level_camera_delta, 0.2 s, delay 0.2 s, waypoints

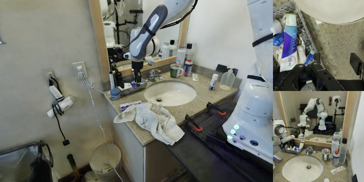R -7 427 804, -4 100 5, 18 6 -98, 56. Camera 523, -1 52 85, 100 3 0

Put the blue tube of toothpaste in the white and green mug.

R502487564502507507499
